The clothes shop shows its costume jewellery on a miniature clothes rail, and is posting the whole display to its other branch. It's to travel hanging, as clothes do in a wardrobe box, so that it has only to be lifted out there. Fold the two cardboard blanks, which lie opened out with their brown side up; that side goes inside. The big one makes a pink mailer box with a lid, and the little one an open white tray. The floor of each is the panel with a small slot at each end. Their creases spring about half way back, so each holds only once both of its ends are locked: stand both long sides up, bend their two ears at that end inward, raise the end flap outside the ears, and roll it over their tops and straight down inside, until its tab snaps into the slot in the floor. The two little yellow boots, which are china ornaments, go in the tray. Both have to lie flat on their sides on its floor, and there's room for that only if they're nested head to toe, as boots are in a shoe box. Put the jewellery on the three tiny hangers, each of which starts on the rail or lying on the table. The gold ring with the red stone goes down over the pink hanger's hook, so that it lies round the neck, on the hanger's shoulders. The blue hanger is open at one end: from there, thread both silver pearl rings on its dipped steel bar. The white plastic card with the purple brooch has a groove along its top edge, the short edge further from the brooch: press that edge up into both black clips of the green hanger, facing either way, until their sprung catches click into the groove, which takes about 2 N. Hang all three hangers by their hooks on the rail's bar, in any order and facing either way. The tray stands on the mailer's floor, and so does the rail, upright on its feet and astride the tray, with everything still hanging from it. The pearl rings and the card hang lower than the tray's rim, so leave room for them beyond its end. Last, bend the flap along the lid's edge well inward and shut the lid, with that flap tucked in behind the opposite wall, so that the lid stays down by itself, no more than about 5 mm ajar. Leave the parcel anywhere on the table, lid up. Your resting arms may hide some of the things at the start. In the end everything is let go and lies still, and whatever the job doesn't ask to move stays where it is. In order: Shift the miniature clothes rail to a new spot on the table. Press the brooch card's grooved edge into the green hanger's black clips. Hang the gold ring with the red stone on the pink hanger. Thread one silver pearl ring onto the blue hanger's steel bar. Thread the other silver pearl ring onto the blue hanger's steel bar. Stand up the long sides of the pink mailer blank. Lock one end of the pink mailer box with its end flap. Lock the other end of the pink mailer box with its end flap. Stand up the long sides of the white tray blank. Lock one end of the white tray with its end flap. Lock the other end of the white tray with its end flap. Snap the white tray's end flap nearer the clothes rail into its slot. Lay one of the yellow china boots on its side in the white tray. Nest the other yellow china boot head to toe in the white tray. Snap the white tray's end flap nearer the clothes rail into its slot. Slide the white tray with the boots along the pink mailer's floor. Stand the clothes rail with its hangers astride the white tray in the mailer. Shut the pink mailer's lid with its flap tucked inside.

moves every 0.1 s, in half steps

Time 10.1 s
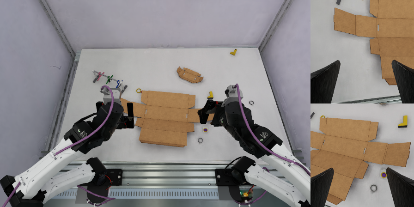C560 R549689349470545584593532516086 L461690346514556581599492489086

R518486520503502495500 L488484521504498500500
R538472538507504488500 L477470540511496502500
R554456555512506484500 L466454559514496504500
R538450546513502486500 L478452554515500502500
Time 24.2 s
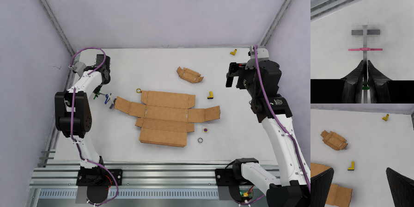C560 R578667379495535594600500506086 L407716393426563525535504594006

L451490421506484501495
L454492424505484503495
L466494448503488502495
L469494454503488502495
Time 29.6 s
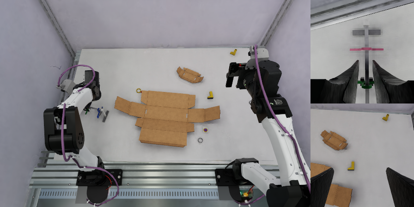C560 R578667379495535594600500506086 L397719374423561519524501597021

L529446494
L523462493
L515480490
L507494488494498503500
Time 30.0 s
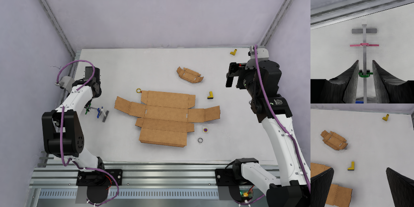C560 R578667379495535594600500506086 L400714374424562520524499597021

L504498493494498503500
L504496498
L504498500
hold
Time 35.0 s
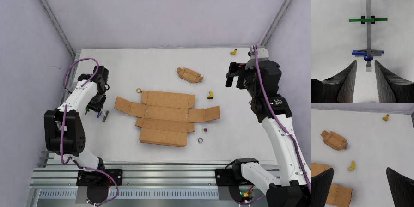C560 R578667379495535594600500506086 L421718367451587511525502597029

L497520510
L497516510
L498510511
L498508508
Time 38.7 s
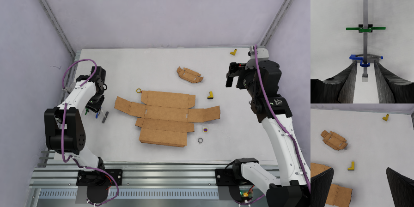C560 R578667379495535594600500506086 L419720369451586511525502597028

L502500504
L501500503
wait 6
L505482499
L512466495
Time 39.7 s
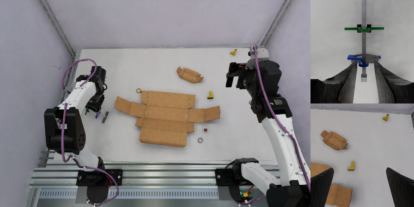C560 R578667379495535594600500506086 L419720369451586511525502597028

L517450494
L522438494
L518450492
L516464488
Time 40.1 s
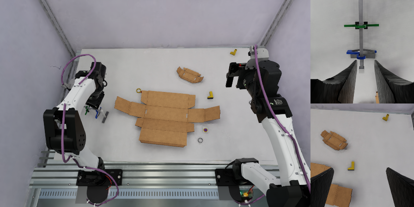C560 R578667379495535594600500506086 L420715370451586512526502597028

L510478487
L508480491
L507480495
L508480498
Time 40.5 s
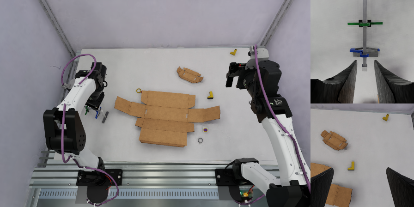C560 R578667379495535594600500506086 L420714369451587510526503597028

L507482500
L504486500
L502494501
hold
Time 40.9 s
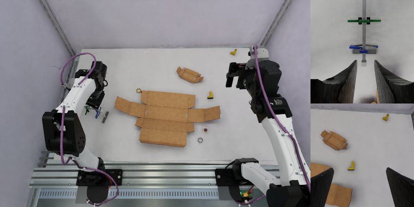C560 R578667379495535594600500506086 L421712368451587512525501597028

hold
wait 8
R494488494497498501500
R489476487494498503500
R472520465485496505485
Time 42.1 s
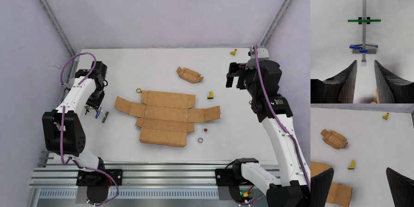C560 R578667379495536593600500506086 L421711368451587512525501597028

R456564449479494508485
R444618430470492508478
R447648420464496507488
R456650421463500504481
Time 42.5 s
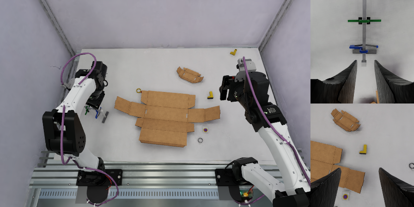C560 R568681369485547587599505514060 L421712368451587511525501597028

R461644424467502501488
R467642425471504497486
R470640425474504494493
R473636427477506491493
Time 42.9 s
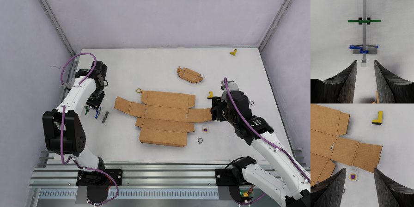C560 R560705356482562577598506518045 L421712368451586511525501597028

R476632430482506492500
R478630434485508489500
R479628437490508489500
R488580465498512492500
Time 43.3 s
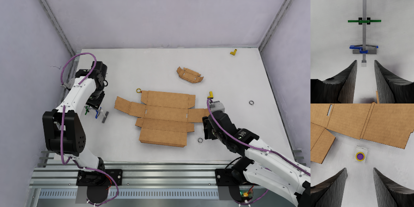C560 R554727342483572567597502523042 L421712368451586511525501597028

R501538491504514498500
R508500514509518501500
R509488519511516502500
R511494513507512500500
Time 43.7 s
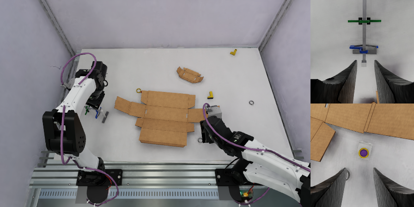C560 R553729341485571568598502520042 L421712368451586511525501597028

R511496509505510499500
R509498508504506498500
R507500504
R504502500
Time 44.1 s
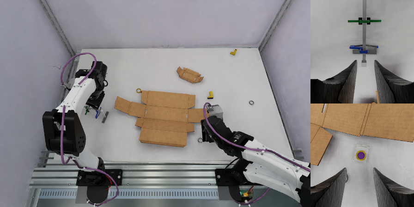C560 R554729343487570570599501517042 L421712368451586511525501597028

hold
hold
hold
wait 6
R498500499500522500500
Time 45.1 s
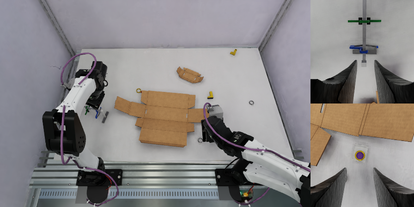C560 R555729343488570571599501516042 L421712368451586511525501597028

R494500499497544501500
R496498500498544499500
R500488504502534501500
R507482508505522503500
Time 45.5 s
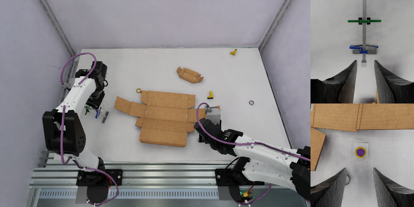C560 R554732341500573569600499501042 L421712368451586511525501597028

R504474509509514505500
R502478508505508503500
R500482507504506500500
R499482506
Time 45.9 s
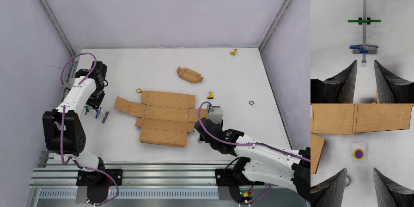C560 R554730342502571570600500497042 L421712368451586511525501597028

R500488504
R500494500
hold
hold
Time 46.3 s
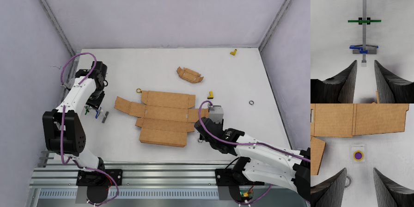C560 R555729343503570571600500495042 L421712368451586511525501597028

hold
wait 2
R496512511
R495522520
R497524521
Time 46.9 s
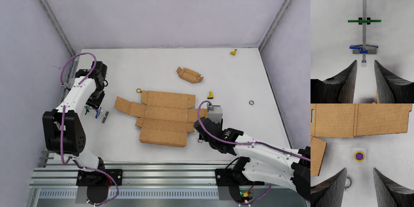C560 R554729343503570571600500496042 L421712368451586511525501597028

R496528523499496502500
R495530520
R497536517499494502500
R497536510497494501500
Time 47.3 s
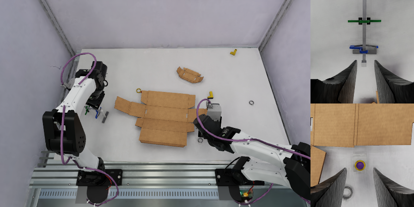C560 R554731347504569572600500494042 L421712368451586511525501597028

R497534505496494502500
R495532504496494502500
R497530501496494502500
R499534497495494501500
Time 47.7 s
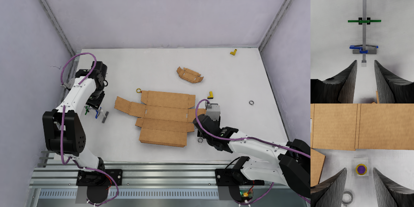C560 R553734348504569573600500495042 L421712368451586511525501597028

R501534498495494501500
R501530498495496501500
R500528496495496501500
R500522496496496502500
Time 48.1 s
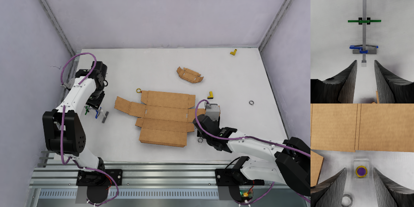C560 R553735349504569573600500495042 L421712368451586511525501597028

R501520494496496502500
R502520492495496501500
R502520492495496501500
R502518492495496501500
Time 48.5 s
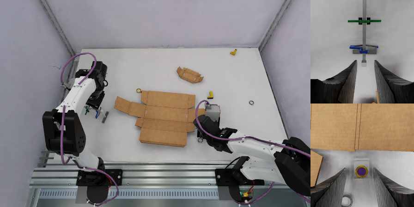C560 R553736349502569572600500496042 L421712368451586511525501597028

R500512496
R500510496
R504510493
R504510493
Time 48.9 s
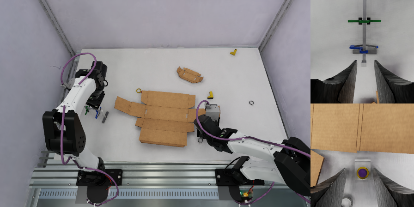C560 R553736349501569573600501497042 L421712368451586511525501597028

R504510493
R505510491
R505508491
R505508491
R505508491
R505508491
R506506490
R507502488
R508498486
R509496484
R509500484
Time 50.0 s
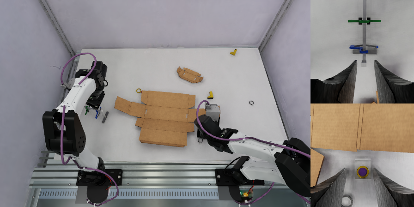C560 R553736349500569572600502498042 L421712368451586511525501597028

R509506489
R507510492
R507516492
R507514492
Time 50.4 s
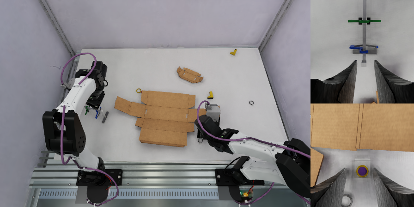C560 R553736349500569573600502498042 L421712368451586511525501597028

R508514491
R509514489496502495500
R509516489496500495500
R509514489496500495500
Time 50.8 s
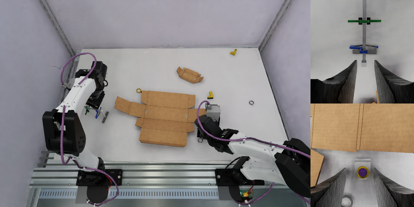C560 R553736349500568573600502498042 L421712368451586511525501597028

R508516486494500494500
R508516486494500494500
R508516486493500496500
R508514486493500496500
R508514486493500496500
R508516486494500494500
R508516486494500494500
R508516486494500494500
R508514486493500496460
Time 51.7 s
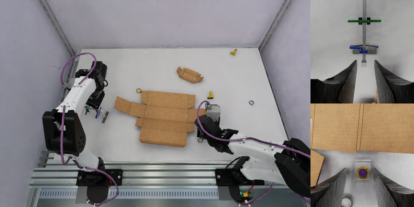C560 R553736349500568574600502498036 L421712368451586511525501597028

R508516486493500496460
R506514485492500498470
R503510483492500498476
R503510483492500498476
R505508484492500498476
R505508484492500498490
R505508484492500498490
R505508484492500498490
R505508484492500498490
R505508484492500498490
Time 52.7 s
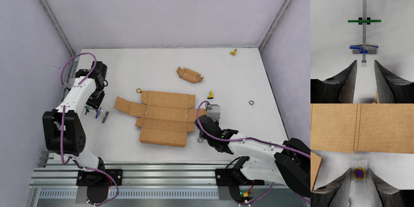C560 R554736349501567574600501497025 L421712368451586511525501597028

R504506486494500499490
R504506489495500497490
R504506489495498497490
R505506491496498495490
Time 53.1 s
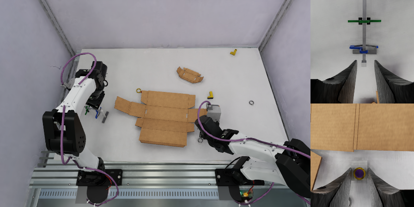C560 R554736349501568573600503496025 L421712368451586511525501597028

R504506493496498495490
R504506493
R504506493
R503506495
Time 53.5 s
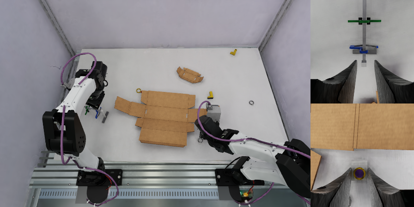C560 R554736348501568573600502496025 L421712368451586511525501597028

R505506496
R504506498
R504506498
R504506498
R504504498
R504504498
R504504498
R504506498
R504506498
R504504498
R502504497
R504504498
R504488498
R504470498
R504456498
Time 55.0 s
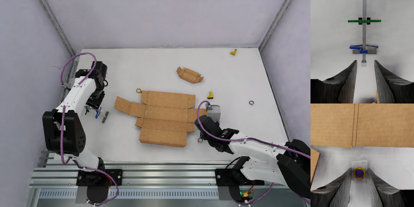C560 R555736347502571570600500497025 L421712368451586511525501597028

R501440503
R494442515509502505490
R484444528516502509490
R474446540522504513490
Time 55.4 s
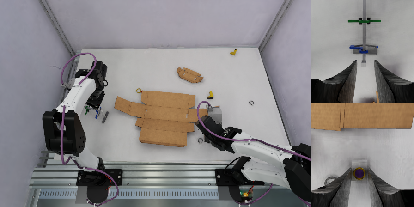C560 R558736341506578563600493499025 L421712368451586511525501597028

R470444547526504515490
R468444551527504518490
R467446553528504519490
R468448551528504519490
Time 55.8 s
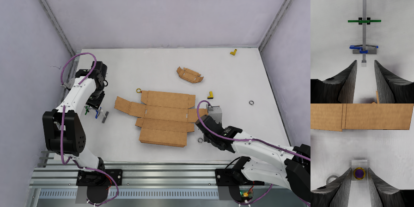C560 R557734342505577564600494499025 L421712368451586511525501597028

R471456546526504515490
R478466538521504512490
R485476530517504507490
R490486522513502505490
